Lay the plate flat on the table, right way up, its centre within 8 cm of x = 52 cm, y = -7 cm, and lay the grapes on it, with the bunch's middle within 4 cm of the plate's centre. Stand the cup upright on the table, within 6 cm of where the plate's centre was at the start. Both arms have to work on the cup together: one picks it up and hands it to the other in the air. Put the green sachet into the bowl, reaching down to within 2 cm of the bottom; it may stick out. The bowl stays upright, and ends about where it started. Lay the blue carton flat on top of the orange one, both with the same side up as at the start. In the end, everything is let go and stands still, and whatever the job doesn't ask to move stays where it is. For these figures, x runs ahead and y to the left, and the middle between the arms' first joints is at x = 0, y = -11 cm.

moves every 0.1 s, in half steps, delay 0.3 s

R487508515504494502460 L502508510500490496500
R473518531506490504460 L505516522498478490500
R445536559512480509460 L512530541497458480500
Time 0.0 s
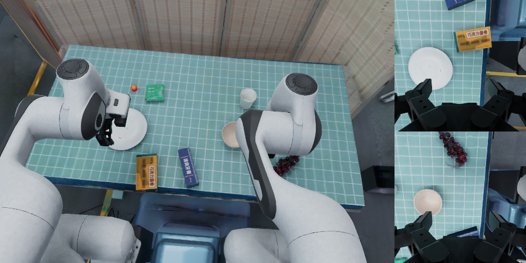C566 R555716335499600500494500400085e548633217 L433715344501600500492500400085e423634226

R420554578513472513460 L517546559495442472500
R399574599515466517460 L520562575490428466500
R387586611515462519460 L522572587488420463500
R383592620517460519467 L522576593486416461500
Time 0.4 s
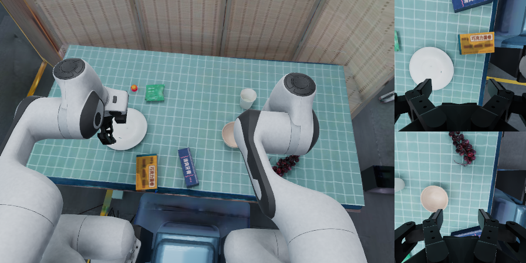C566 R552716340497600506499506400049e549632219 L434716347506600502504502400085e424633228

R384592622517458519482 L523574597486414461500
R388590623517458519495 L521572597486412461500
R390584627517458519500 L521570597486412461500
R390582633519460519500 L520568595488412461500
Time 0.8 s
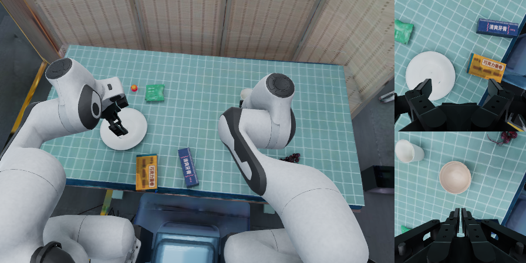C566 R534727358485597518520521404001e552627236 L437726360527596506547493412085e425628242

R390582637519460517500 L520568593488414461500
R390584639521460515499 L520570593488414461500
R390586639521460515499 L522570593488414463500
R391586641523460515499 L522572595488414463500
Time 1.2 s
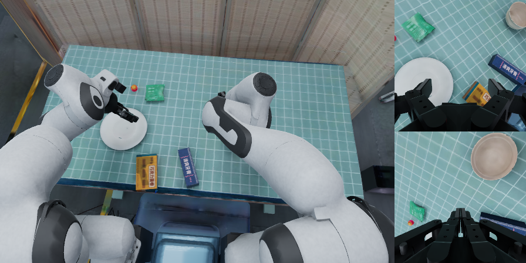C566 R519736373472593524535533413002e551625256 L440734371540590516575478438085e425625255

R391586643523460515499 L525574597486414463500
R387586643525460515499 L523574597486414463500
R383586644525460517499 L521576599486414463500
R383586642525460519499 L521578599486414465500
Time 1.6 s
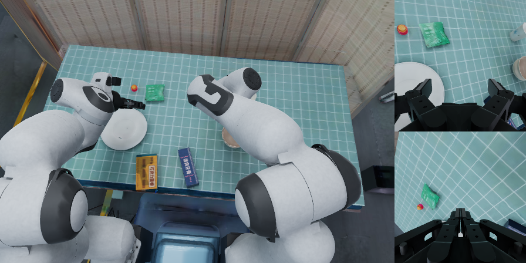C566 R503746390458587527549547427002e542630279 L443743384548581534588458476085e425625270

R383584642523460521499 L521578599488416467500
R385584644523460523499 L521586605490418466500
R385582646523462525499 L521590611490418466500
R385582646523464523499 L519596609491420468500
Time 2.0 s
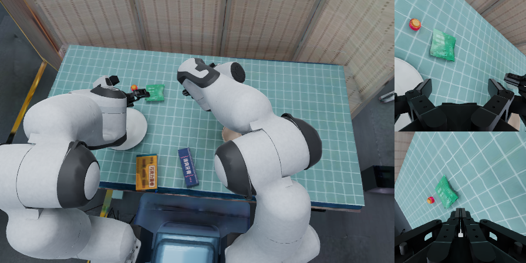C566 R487757408446580527560559446002e535641299 L445751397545573551577439519085e428628285

R385584644523466523499 L519602607489420469500
R396584629523468521499 L514592587489428472500
R409584612521470519499 L507580568489436476500
R438576583517476515499 L500566546493458488500
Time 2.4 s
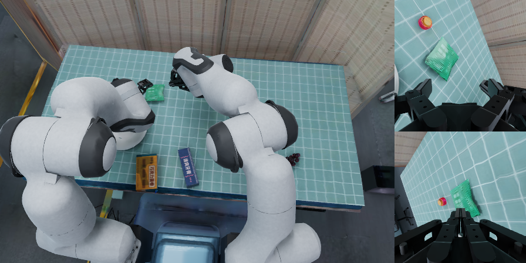C566 R471767426434571523563570466002e532659317 L449761411533567566546427550085e432635301

R461566560511484512499 L497554530496476496500e552542540
R482542539506490508499 L495536518498488500500e541528522
R491522524504494504499 L497522512498494502500
R493506514 L502512508
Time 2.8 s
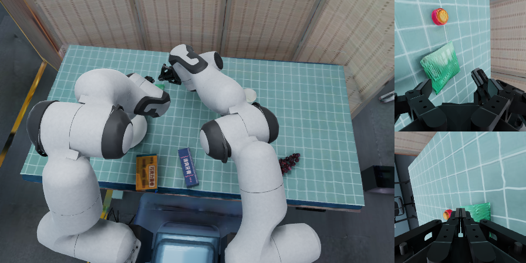C566 R459778440426564520561577481002e529681328 L451772420521566572518425564085e438644313

R492500506 L502508508
R492502502 L500508506
R494506500 L500508506
R496508500 L502510504
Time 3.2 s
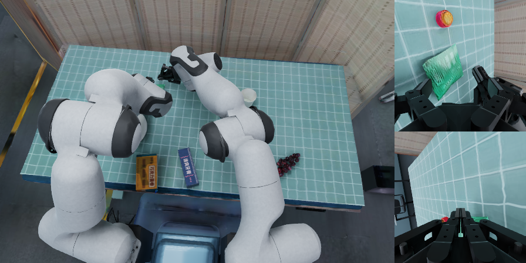C566 R458782443424562520560578484002e529689330 L450774421519567572518426564085e441646315

R500508502 L504510504
R500508502 L502508502
R500504502 L500504502
hold
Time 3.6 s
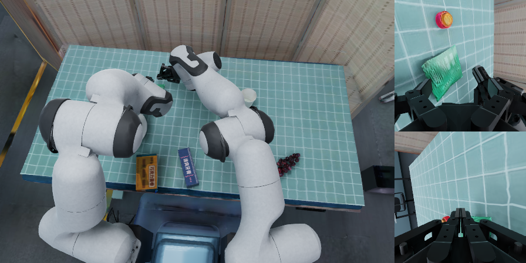C566 R457782443424562519560579485002e529689330 L450775421518567572517426565085e442646315

hold
R498496498
hold
hold
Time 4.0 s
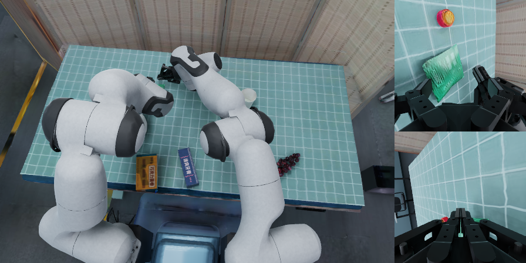C566 R457783444423562519560579485002e529691331 L450776422518567572517426565085e443647316

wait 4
R502508498 L500508498
R502518498 L500518496
R502526498 L500526496
R502532500 L500532496e528518509
R502534500 L502534498e534520508
R500530504 L504534498
R500524508 L508530496
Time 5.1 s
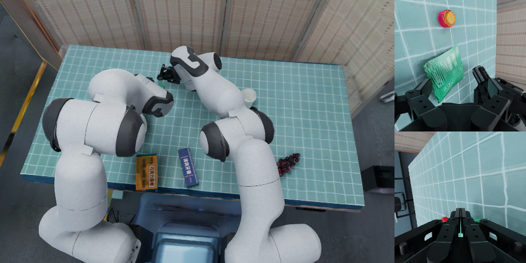C566 R457784443423562519560579485002e529691331 L450777422518567572516426565085e443648316

R500518510 L506526498
R498514510 L502518500e528514501
R498512510 L500514500e530512499
R498512510 L502514500
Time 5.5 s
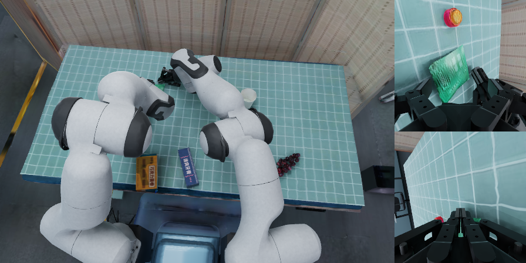C566 R457788442424562518560578484002e529693331 L450781421517567572516426565085e447650317

R498510510 L506514496
R498510510 L506514496
R498508510 L502512496e516508499
R498508508 L500510498e516506499
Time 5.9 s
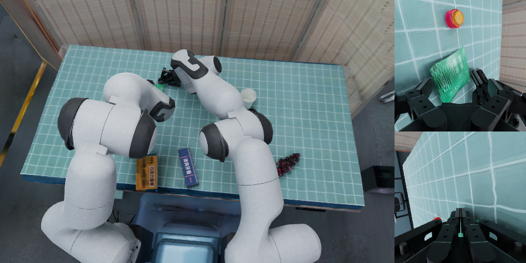C566 R457788442424562518560578484002e529694331 L450781422516567572515426565085e450651317

R498506508 L502510496
R498506508 L504512494
R498506508 L504510494
R498506506 L500504496
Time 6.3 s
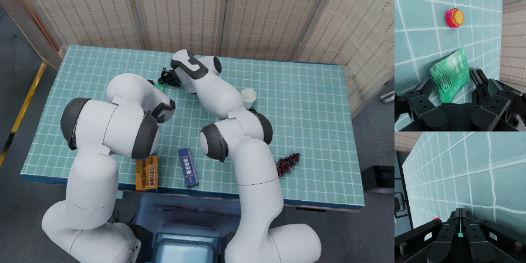C566 R457789443424562518560578484002e529694331 L450782422517567573516426565085e451651317

R500504506
L498496500
L500496500
L502496500
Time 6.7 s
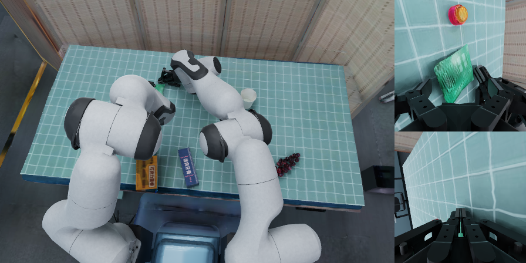C566 R457789443424562518560579485002e529696331 L450783421518567572517426565085e452652317

L502496500
L502496500
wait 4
L500496500500498500460
L500496500500498500460
L500496504500500500460
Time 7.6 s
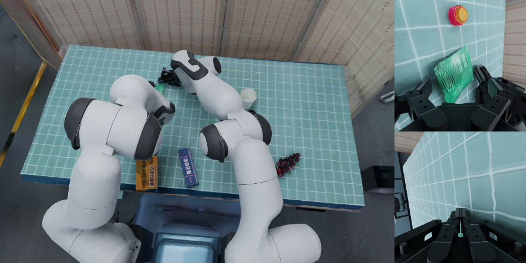C566 R457790444424562519560579485002e529696331 L450783421518567572517426565085e452652317

L502496508500500500462
L503496512500500500478e520508497
L503496516500500500488e524510499
L503498514
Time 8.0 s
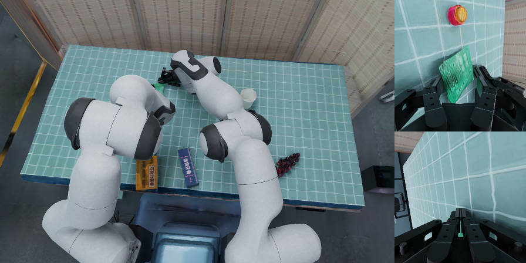C566 R457790444424562519560579485002e529696331 L450783421518567572517426565047e453652317

L505504512
L502510510
L498512508
L496512508
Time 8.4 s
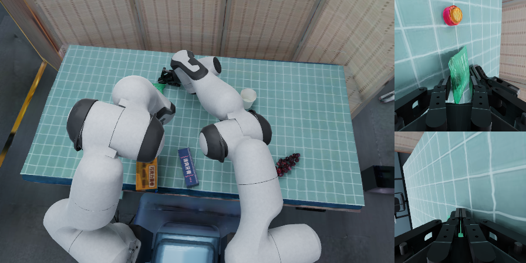C566 R457790444424562519560579485002e529696331 L451781422518567572516425565030e454652316

L496512508
L498512508
L498512508
L500510506
L500506506
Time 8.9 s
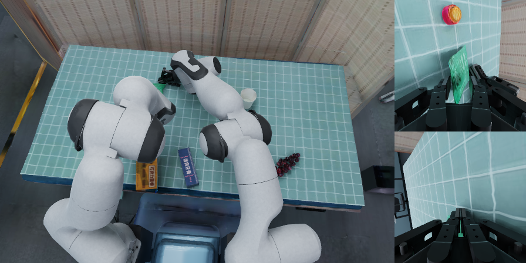C566 R457790444424562519560579485002e529696331 L451781422518567572516426565030e455652316

hold
hold
hold
L500496498
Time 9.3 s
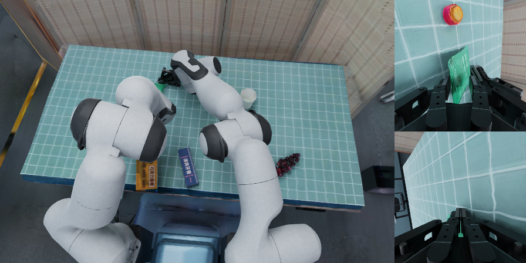C566 R457790444424562519560579485002e529696331 L451783423518567572517426565030e455653317

L500496496
L500496496
L500498496
L500498496
L500498496
L500498496
L500496496500500500470
L500496496500500500470
L500496496500500500472
L500496496500500500487
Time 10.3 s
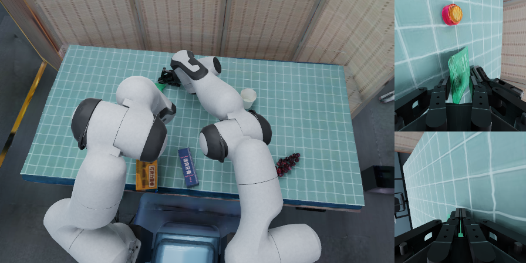C566 R457790444424562519560579485002e529696331 L451783424518567572517426565029e455654317

L500498496500500500490e512500493
L500498496500500500490e514500493
L502498496500500500491
L504500498
